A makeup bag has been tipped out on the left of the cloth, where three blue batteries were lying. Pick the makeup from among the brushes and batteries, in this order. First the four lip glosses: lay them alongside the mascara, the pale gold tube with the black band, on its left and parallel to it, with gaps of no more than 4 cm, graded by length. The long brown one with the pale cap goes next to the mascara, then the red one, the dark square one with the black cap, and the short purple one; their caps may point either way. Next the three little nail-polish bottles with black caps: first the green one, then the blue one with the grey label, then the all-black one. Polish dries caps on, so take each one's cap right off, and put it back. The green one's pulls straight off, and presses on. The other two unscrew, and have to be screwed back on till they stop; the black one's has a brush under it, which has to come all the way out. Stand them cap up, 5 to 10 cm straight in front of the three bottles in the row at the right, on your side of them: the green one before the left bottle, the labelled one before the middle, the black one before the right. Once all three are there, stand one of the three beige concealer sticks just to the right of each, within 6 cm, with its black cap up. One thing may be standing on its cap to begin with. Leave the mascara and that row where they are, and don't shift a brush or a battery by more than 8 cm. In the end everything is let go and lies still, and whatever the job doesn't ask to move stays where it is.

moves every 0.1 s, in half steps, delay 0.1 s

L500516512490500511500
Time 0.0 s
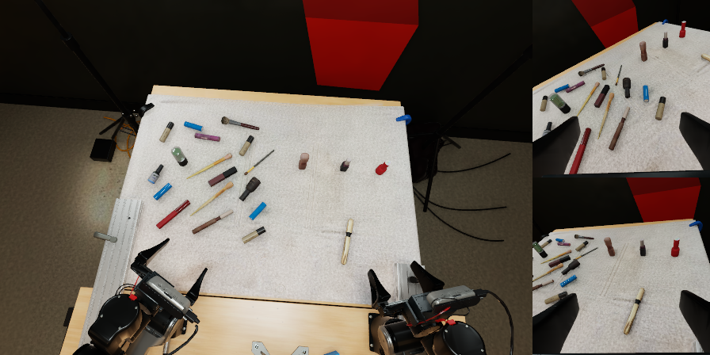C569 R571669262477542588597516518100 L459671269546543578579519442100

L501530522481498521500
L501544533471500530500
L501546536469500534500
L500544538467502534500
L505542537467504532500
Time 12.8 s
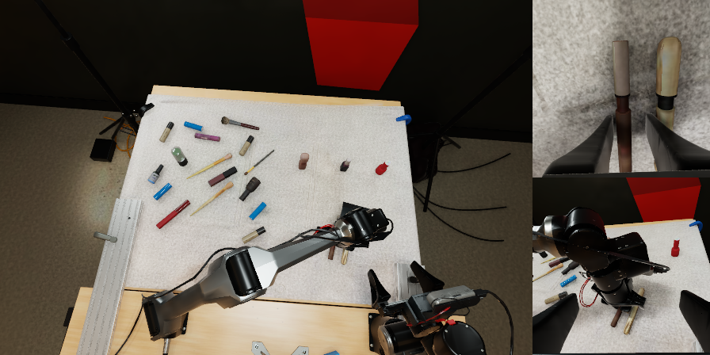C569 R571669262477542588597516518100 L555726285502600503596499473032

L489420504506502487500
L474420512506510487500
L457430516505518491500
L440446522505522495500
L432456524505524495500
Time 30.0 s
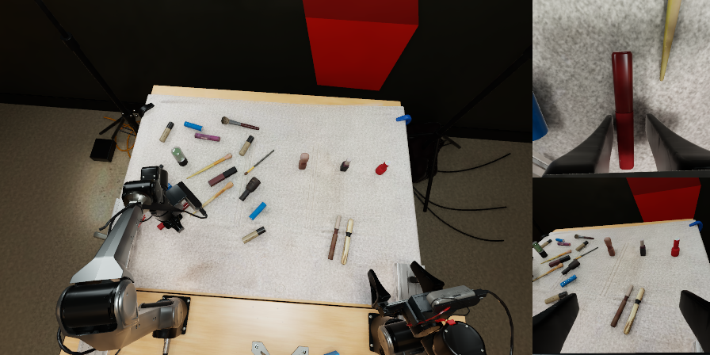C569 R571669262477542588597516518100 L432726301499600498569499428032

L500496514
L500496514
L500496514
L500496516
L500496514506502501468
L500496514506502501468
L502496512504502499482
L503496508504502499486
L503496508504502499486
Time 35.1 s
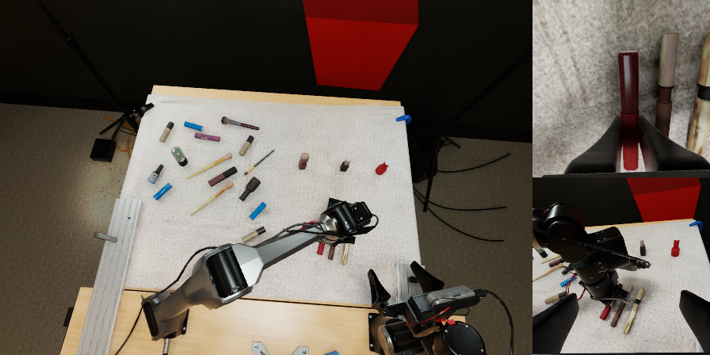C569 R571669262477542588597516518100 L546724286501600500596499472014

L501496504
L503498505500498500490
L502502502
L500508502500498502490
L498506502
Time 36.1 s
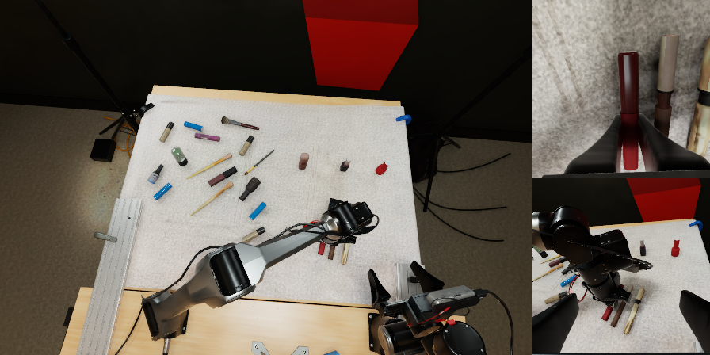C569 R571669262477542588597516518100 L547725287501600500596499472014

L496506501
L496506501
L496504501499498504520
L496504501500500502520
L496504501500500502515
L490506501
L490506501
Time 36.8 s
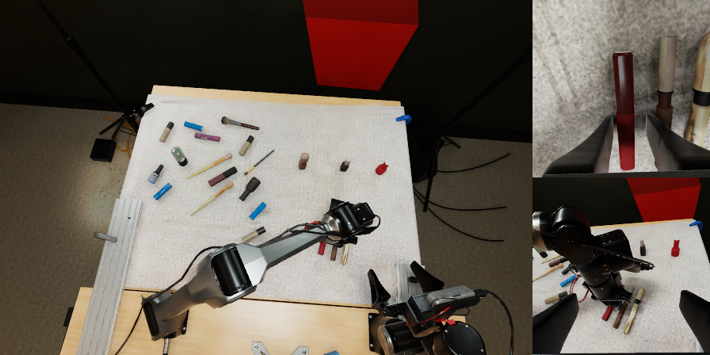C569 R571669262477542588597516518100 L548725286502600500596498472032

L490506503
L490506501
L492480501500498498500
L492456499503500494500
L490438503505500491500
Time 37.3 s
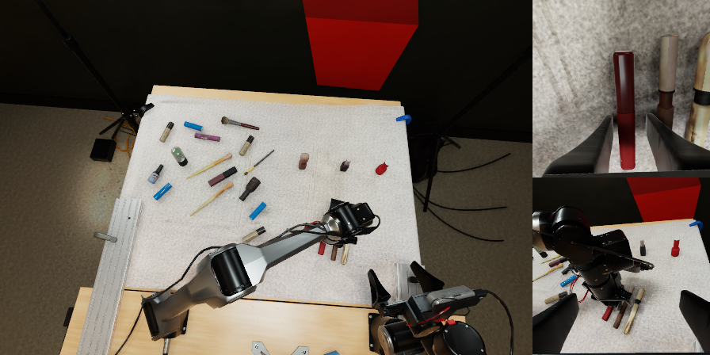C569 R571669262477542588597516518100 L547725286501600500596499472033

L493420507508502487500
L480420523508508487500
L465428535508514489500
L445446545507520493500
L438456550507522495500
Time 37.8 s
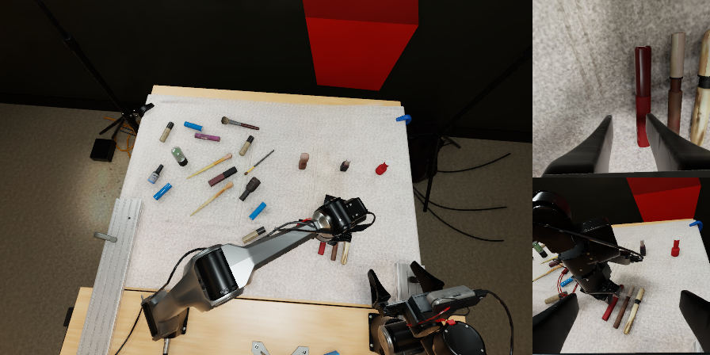C569 R571669262477542588597516518100 L541719288503600500595498469033

L438460552509524495500
L440460552509524493500
L440460552509524493500
L442462554509522493500
L442464554511522494500
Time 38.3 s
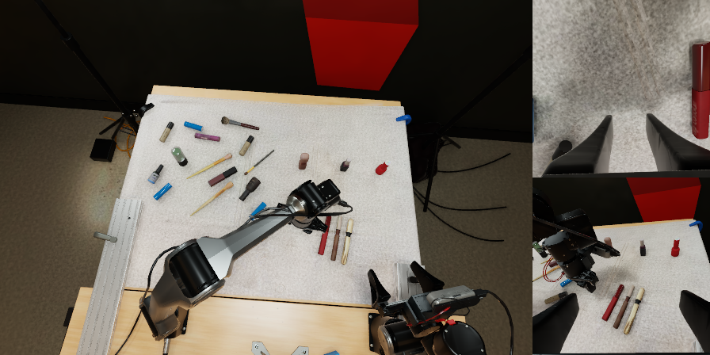C569 R571669262477542588597516518100 L525717296501600499589499455033

L439464556511522492500
L439466556511522494500
L437466556511522494500
L437468556513520494500
L437468556513520494500
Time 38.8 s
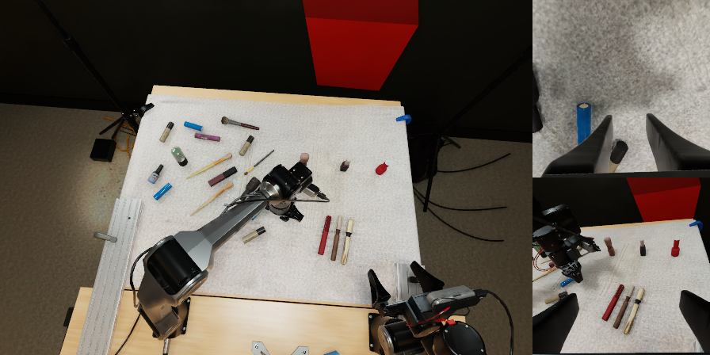C569 R571669262477542588597516518100 L510716305501600498582498443033

L437468558513520494500
L437468558513520494500
L435468557515520496500
L435468557515520496500
L435470557515520496500
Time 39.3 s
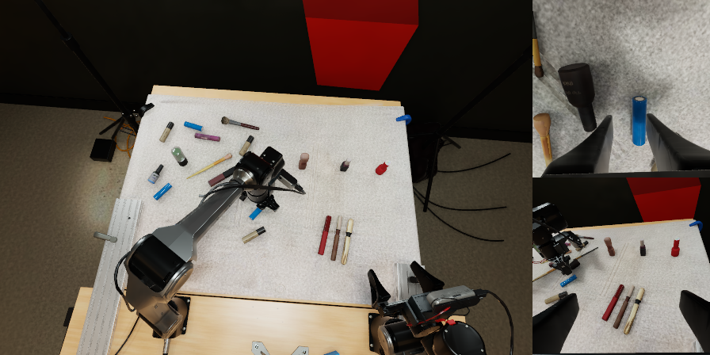C569 R571669262477542588597516518100 L496716314502600500574499433033

L435470559517518496500
L433470559516518498500
L433470559516518498500
L433470559516520498500
L433472559516520498500
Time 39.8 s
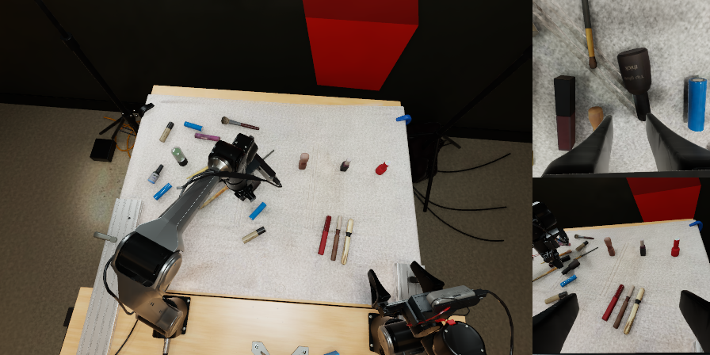C569 R571669262477542588597516518100 L481717323502600502566500425033

L431472559516520500500
L431474559518520501500
L442480554514518502500
L452488550512516502500
L472504536506510503500
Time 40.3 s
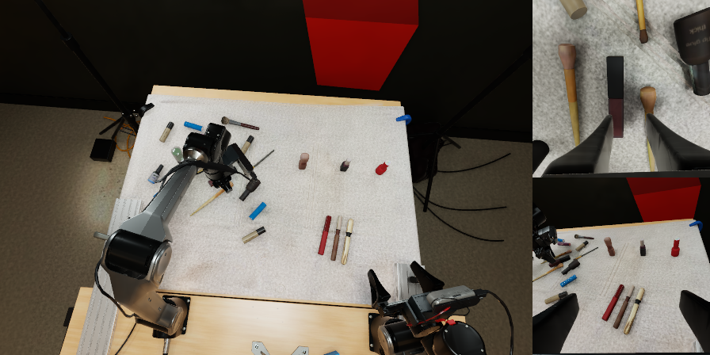C569 R571669262477542588597516518100 L466717331502600505557503418033

L490510529504506503500
L500510524504502501500
L503504523504502501500
L502492525506502499500
L504488525508500499500
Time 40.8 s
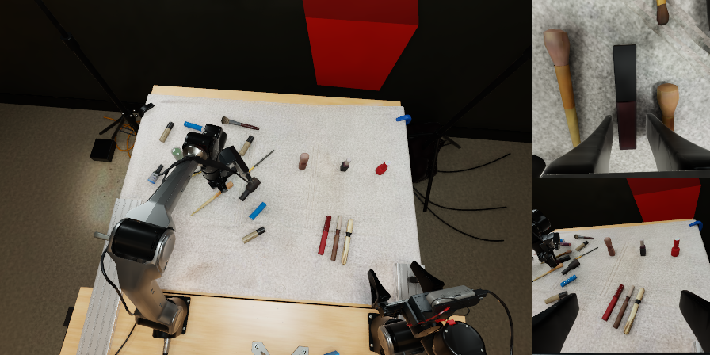C569 R571669262477542588597516518100 L464725331500600499554500416033

L504486525508500499500
L504488525508500499500
L503492523506500499500
L503498521
L501500518504502501500
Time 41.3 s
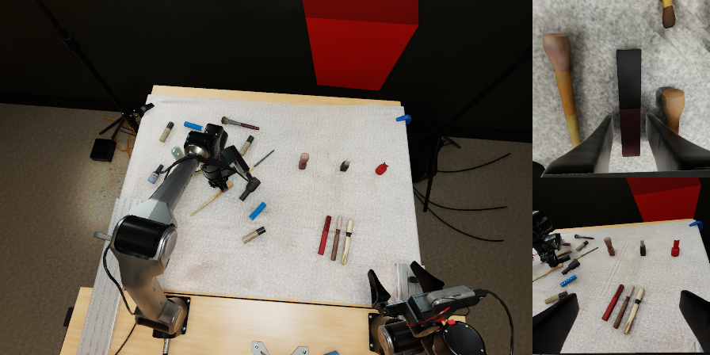C569 R571669262477542588597516518100 L464726332500600499554499416033

L502500516
L502500514
L500498512
L500498512
L500500512
L500498512
L500498512
L500500512
L500500512504500501467
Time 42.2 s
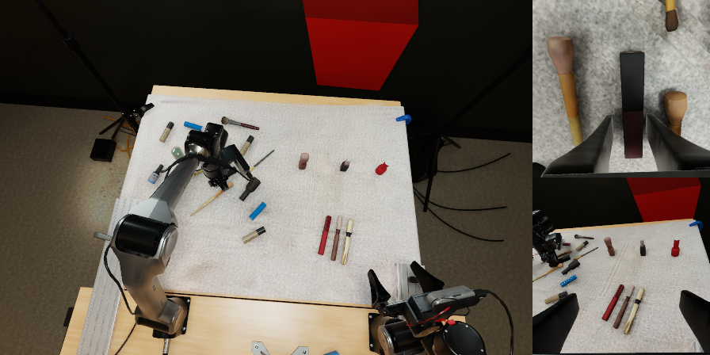C569 R571669262477542588597516518100 L464726333500600499554500416033

L500498512504500501467
L501494510504500501482
L503488510504502501484
L503490508502502500484
L501490508502502500484
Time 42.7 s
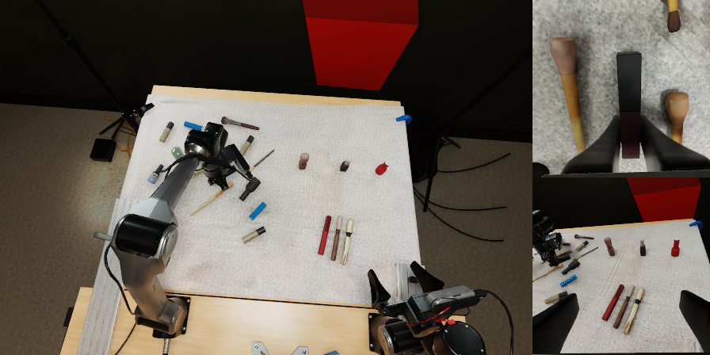C569 R571669262477542588597516518100 L464726333499600500554500416017

L501466508510500497490
L501440508517500496490
L514430500517496494490
L531420498519494493490
L555428486517488494490
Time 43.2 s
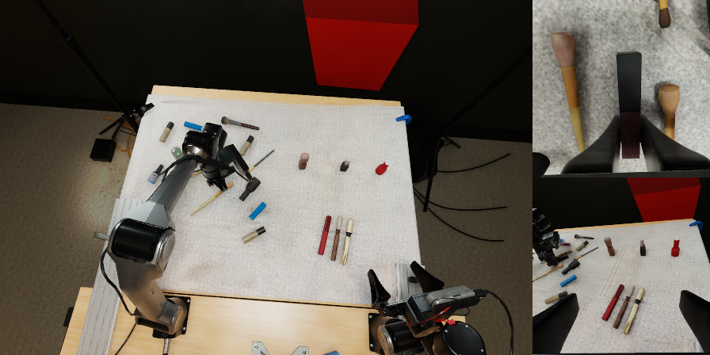C569 R571669262477542588597516518100 L464722332500600502555501417017

L571442472511484494490
L578454463507482493490
L579460459505480493490
L579462459505478493490
L581462459505478493490
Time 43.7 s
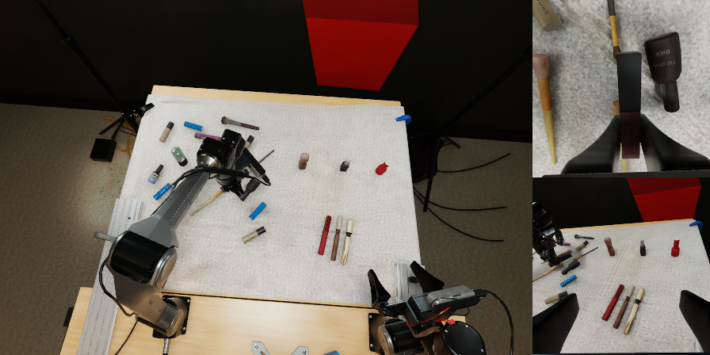C569 R571669262477542588597516518100 L477717325501600504564502423017

L583464460505480493490
L583466458503480492490
L581468457503480492490
L581468457503480492490
L583468460503480492490
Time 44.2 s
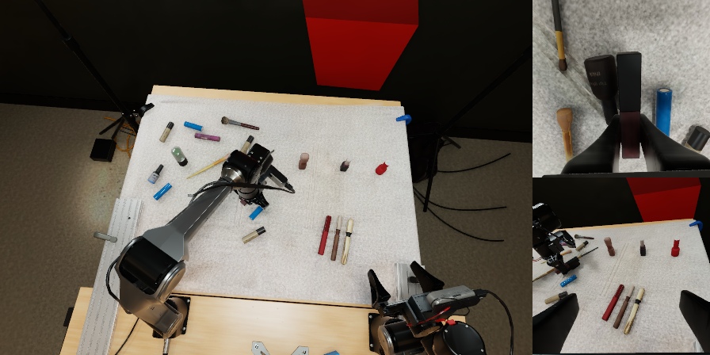C569 R571669262477542588597516518100 L492717315501600502574501433017

L585468460503480492490
L587470460503478490490
L589472460503478490490
L589472460503478490490
L591472459503478490490
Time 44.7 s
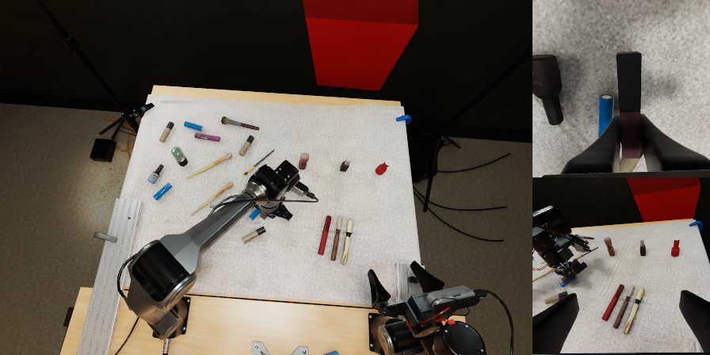C569 R571669262477542588597516518100 L506716305501600502583500444017

L589474458503478490490
L589474458502478488490
L589476458502476488490
L589476456502476488490
L591478455501476490490
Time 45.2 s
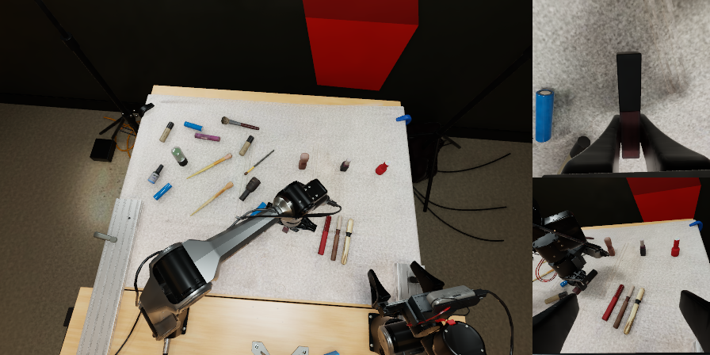C569 R571669262477542588597516518100 L521718295501600502590500457017

L585480458501478490490
L565478471501484490490
L552486477501486492490
L545490484499488494490
L542490486499490494490
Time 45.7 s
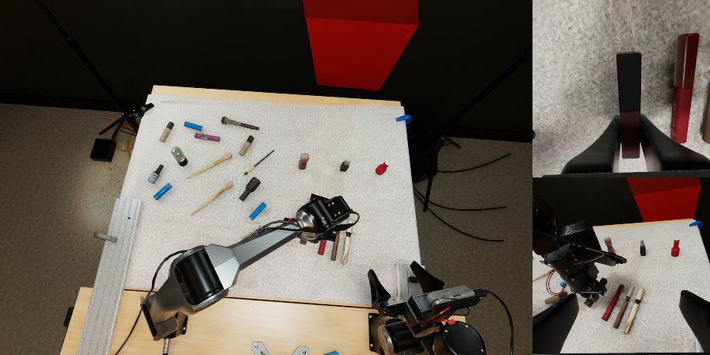C569 R571669262477542588597516518100 L533721288501600501595500469017

L534492491499494494490
L525490494501498494490
L522488499
L522488501501500494490
L522486501501500494490
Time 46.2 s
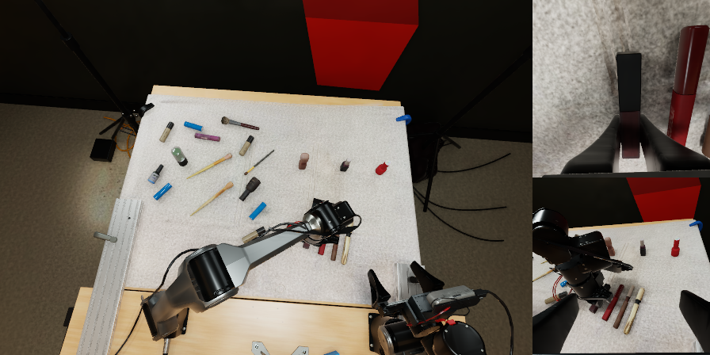C569 R571669262477542588597516518100 L534725286498600499596502473017

L522488501501500494490
L518494501
L518494501
L518492499
L518492501
L518492501
L518492499
L518492501
L518492501
L518492501
L518492501501502494520
L518492501501502494520
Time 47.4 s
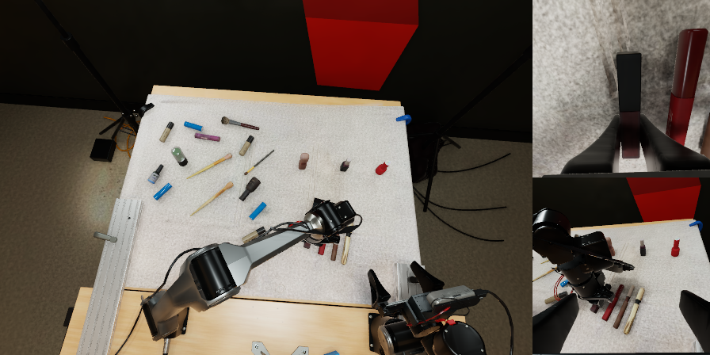C569 R571669262477542588597516518100 L535726287498600499596502473019

L518492501501502494515
L514492500
L512492500
L508492499
L508492501
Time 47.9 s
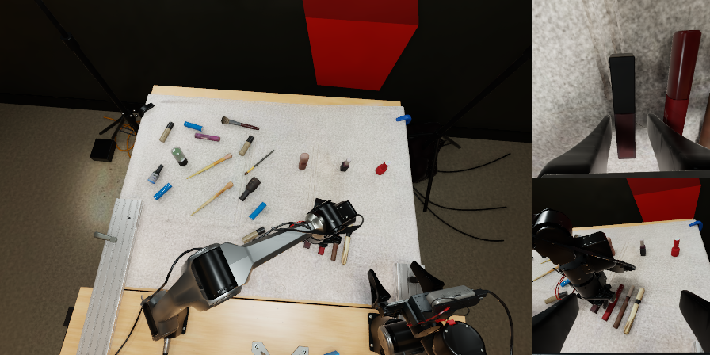C569 R571669262477542588597516518100 L536726286498600499596501473036

L504468501503500492500
L504442501506500489500
L495426505508502487500
L489418508510504487500
L468436526507512493500
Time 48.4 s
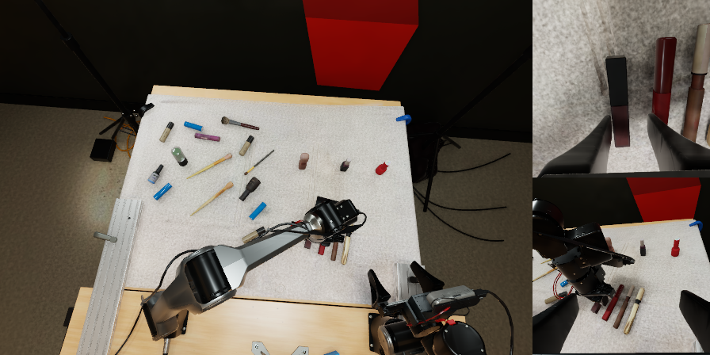C569 R571669262477542588597516518100 L538719287504600501596496472036

L449456543504518499500
L433472557503524505500
L422480563501524506500
L422480561501526508500
L423480559501528508500
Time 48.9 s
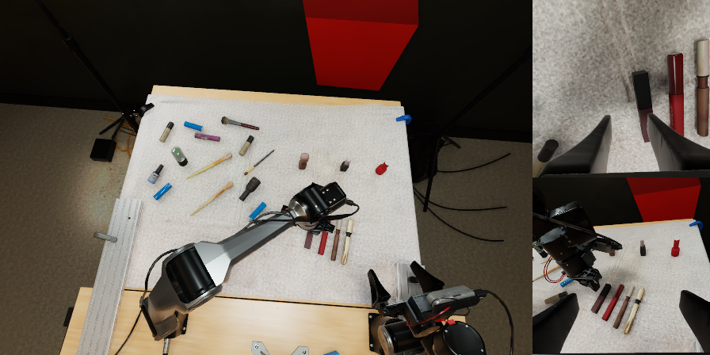C569 R571669262477542588597516518100 L530714296507600503591495459036

L425480558501528506500
L425480560501528506500
L425480560501528504500
L425480558501528504500
L427480560501528504500
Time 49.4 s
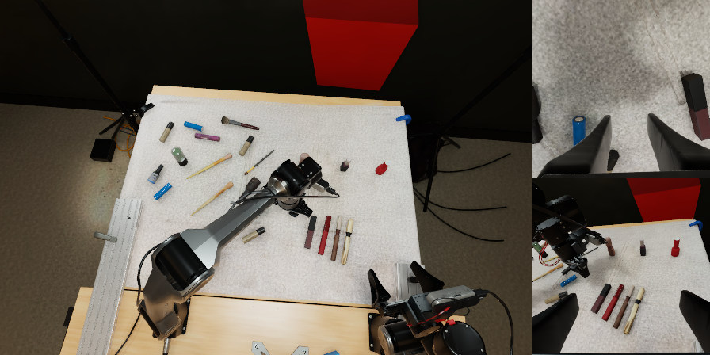C569 R571669262477542588597516518100 L517713308504600501581498442036

L429478558501528504500
L429478560501528504500
L429484560501528504500
L427488560499528504500
L427488560499530504500
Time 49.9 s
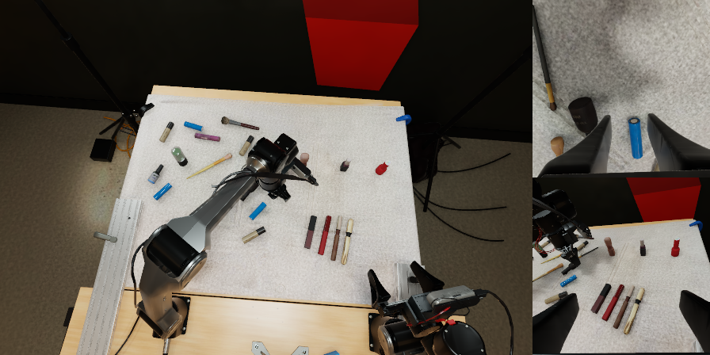C569 R571669262477542588597516518100 L504711321503600501568499427036

L427488558501530504500
L429488556501530504500
L429488556502530502500
L429486558502530502500
L427486558502530502500
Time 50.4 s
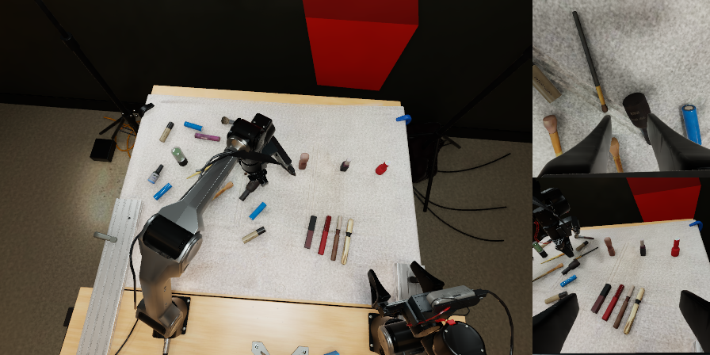C569 R571669262477542588597516518100 L492712334503600501551500414036

L429486556503530505500
L429488554503532505500
L429488554503532505500
L427488556505534505500
L427488556505534505500
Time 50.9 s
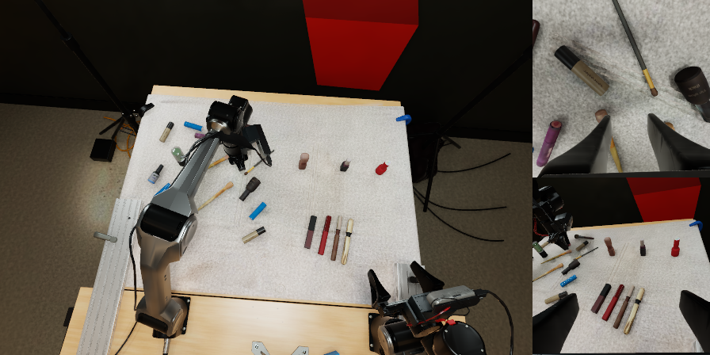C569 R571669262477542588597516518100 L480712347503600503531502405036

L425488556505534505500
L425488556507532505500
L425488554507534505500
L427488554507534507500
L428488552509534507500
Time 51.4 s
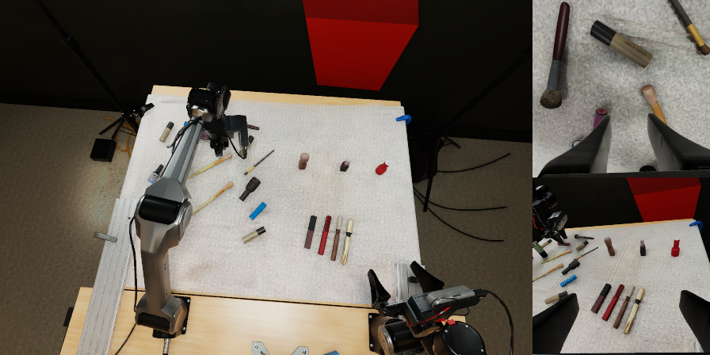C569 R571669262477542588597516518100 L467712360503600508507508401036

L428488552509534507500
L435494543507530509500
L442500536505526509500
L461516517499516506500
L475526504493508505500
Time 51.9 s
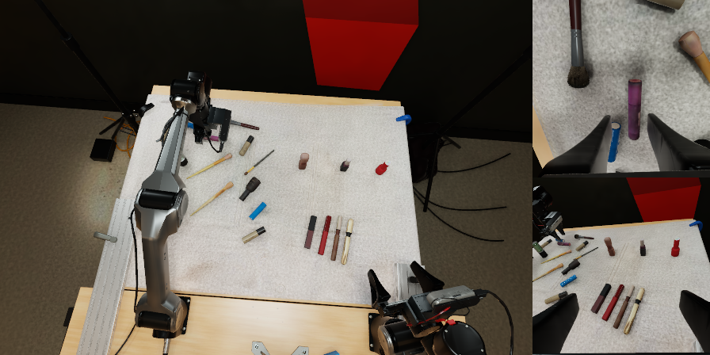C569 R571669262477542588597516518100 L456714371503599513485513402036

L484528496491502505500
L489522494493500503500
L489508494
L489502494
L488502496497498504500
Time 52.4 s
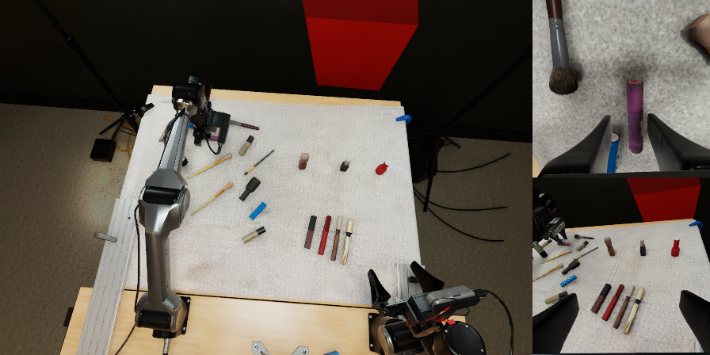C569 R571669262477542588597516518100 L455721372502600509483509402036

L488506496
L488506496495498503500
L488506496
L488502496
L487494494
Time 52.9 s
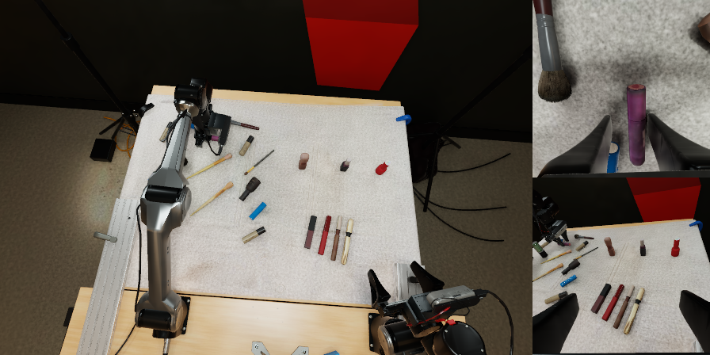C569 R571669262477542588597516518100 L455725372502600507483508402036

L486490496
L486488496
L488488496
L488488496
L486488496
L488488496
L490490497
L494490497
L496490499
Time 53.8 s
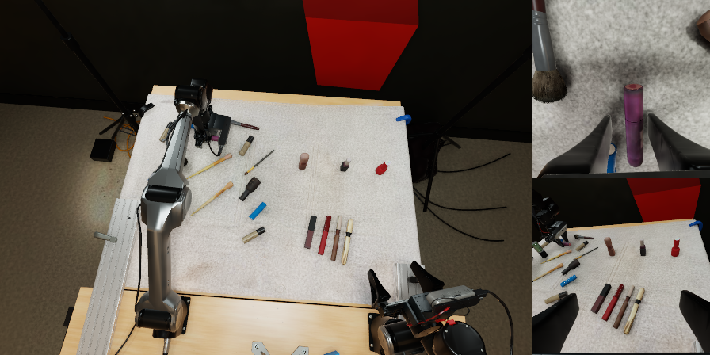C569 R571669262477542588597516518100 L454725371501600506483507402036

L498494500
hold
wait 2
L500506500
L500512500
L500512500
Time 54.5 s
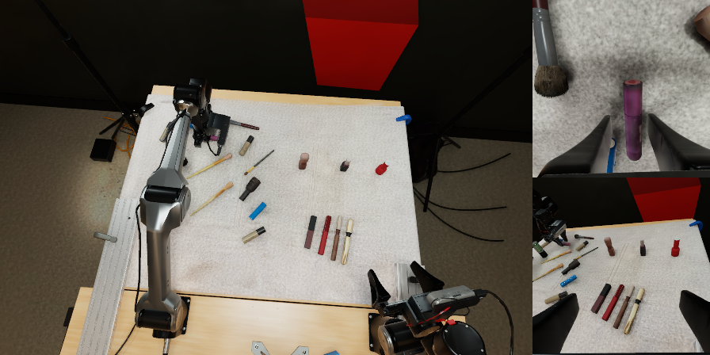C569 R571669262477542588597516518100 L453724371501600507483507402036

L502510502
L502506502500500500465
L500506502500500500465
L499504504500500500479
L499504504500500500486
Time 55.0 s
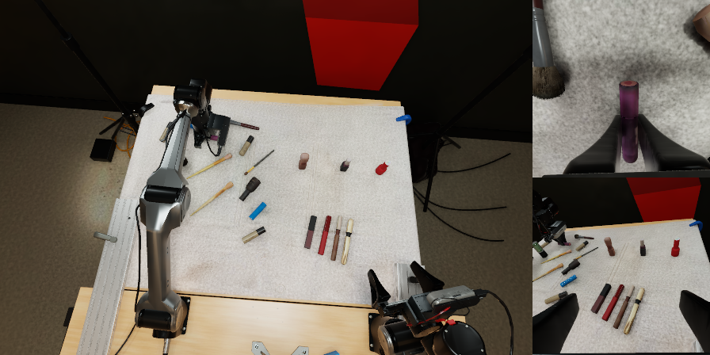C569 R571669262477542588597516518100 L453725371501600506483506402015

L502504502500500500486
L500506500500500500486
L500480500504500499490
L500456498506500499490
L512444490507494497490
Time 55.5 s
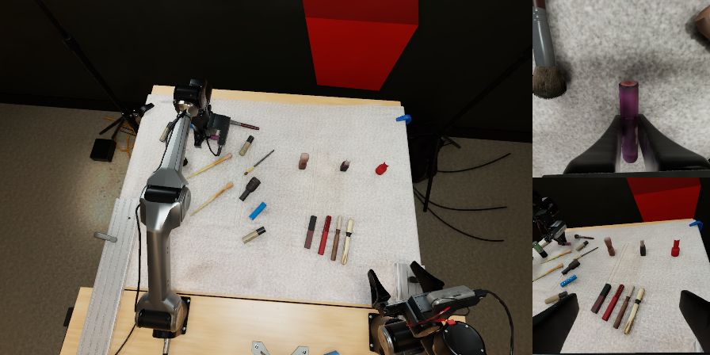C569 R571669262477542588597516518100 L453724371501600507483507402015

L521440481507486497490
L538454461501474494490
L556470448497468493490
L569482441495464493490
L573488440495462493490
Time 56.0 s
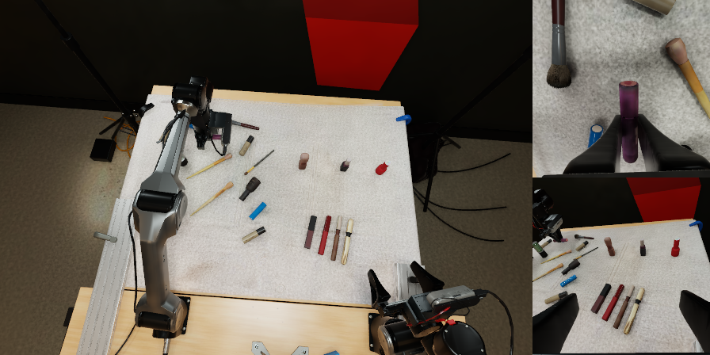C569 R571669262477542588597516518100 L458715365501600508497508400015

L573490440495462495490
L571490440495462495490
L569492439497462495490
L567492439497462495490
L567494441499462496490
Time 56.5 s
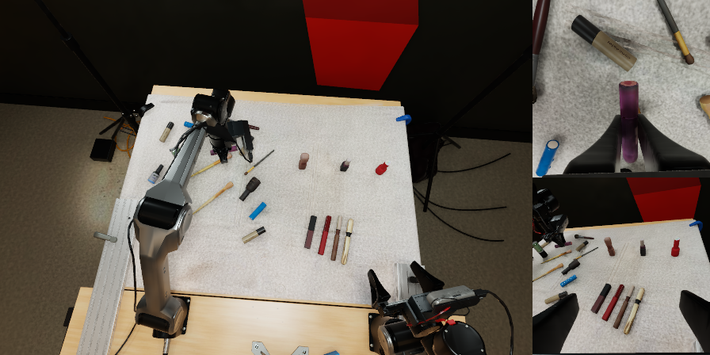C569 R571669262477542588597516518100 L471714352501600503523502403015

L567494441499462496490
L569494439499462496490
L569496439499464496490
L570496437499464496490
L568496437499466496490
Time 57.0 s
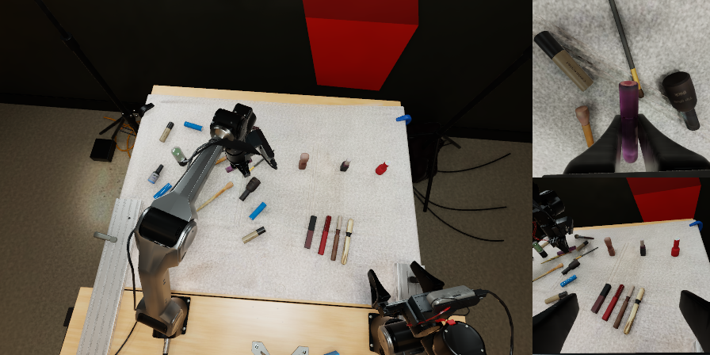C569 R571669262477542588597516518100 L483714339501600501547500412015

L568498437501466496490
L568498437501466496490
L570498437501466494490
L568498437501466494490
L568498437501466494490
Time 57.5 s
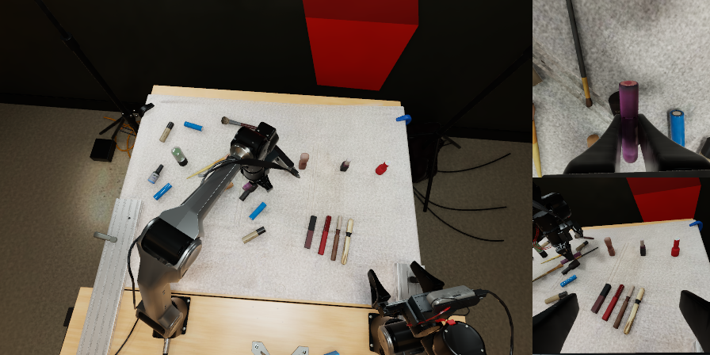C569 R571669262477542588597516518100 L496714327501600500566500425015

L568500437501466494490
L568500437501466494490
L568502435501468494490
L568502435501468494490
L568502435501468492490
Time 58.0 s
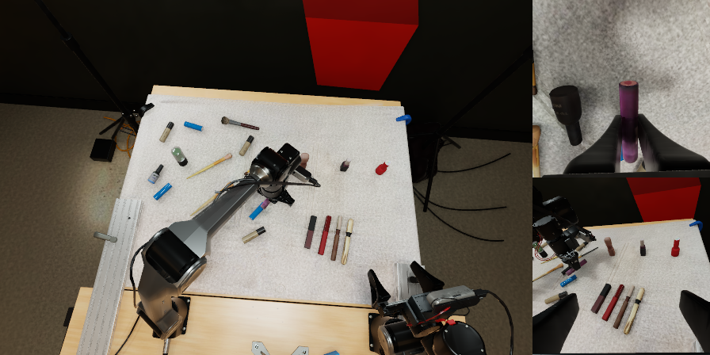C569 R571669262477542588597516518100 L508715314502600501581499442015

L566504435501468492490
L566504435501468492490
L566508435499468492490
L562510438499470494490
L547508456499478494490
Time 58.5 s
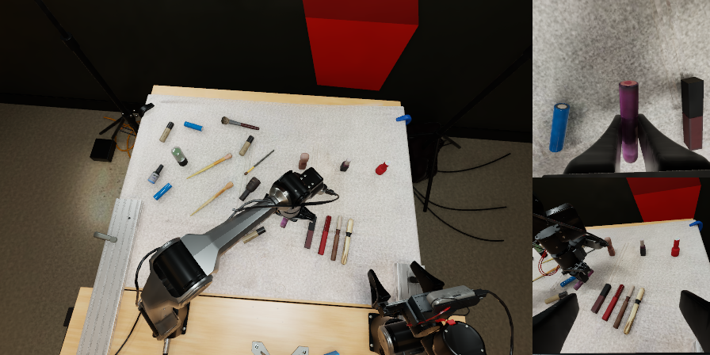C569 R571669262477542588597516518100 L521716302504600503592497461015

L535516465498482498490
L529526470496486499490
L526528473496488501490
L519530481496492501490
L514526488496496501490
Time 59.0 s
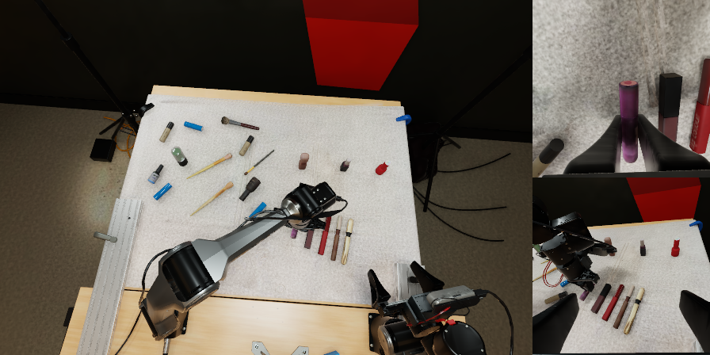C569 R571669262477542588597516518100 L526720296503600502596497472015

L511522494
L511520496498500502490
L511518496
L511518496498500502490
L511516496
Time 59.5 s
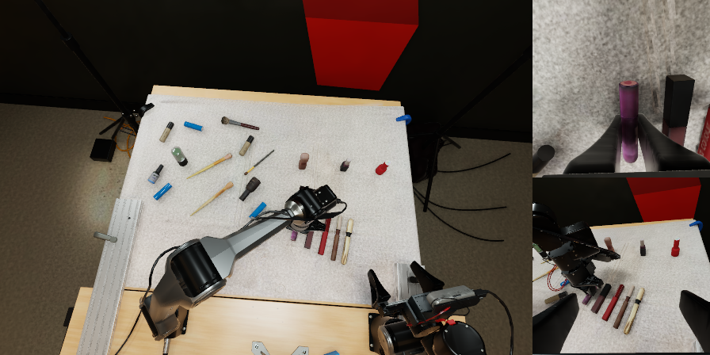C569 R571669262477542588597516518100 L526724295501600500596500473015

L511512496
L507512495
L507512493
L507512493
L507512493
L507512493
L507510495
L505510495
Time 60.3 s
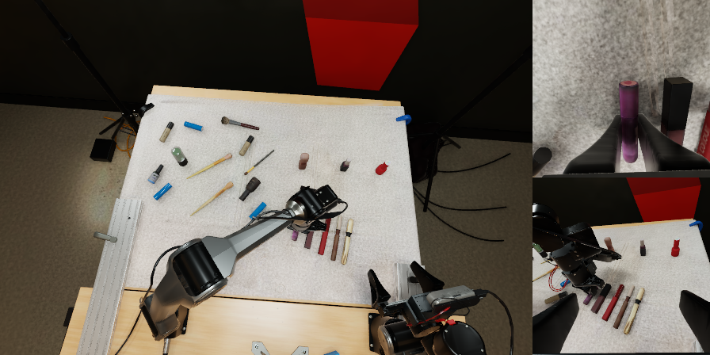C569 R571669262477542588597516518100 L527724295501600501596499473015

L503510494
L503510494
L501510494
L501508496
L501508496
L499510496
L499510496498500502520
L499510496498500502520
L499508496498500502515
L496502497
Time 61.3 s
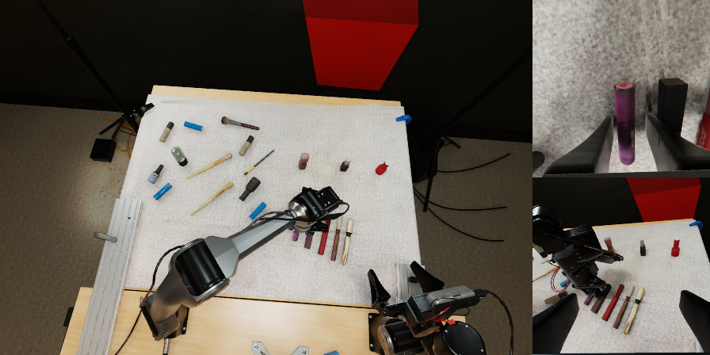C569 R571669262477542588597516518100 L528725295501600501596499473033

L494502499
L494502499
L494502499
L494476499501500496500
L494450499505500493500
L490434503510502489500
L489418508512506486500
L473424520519518493500
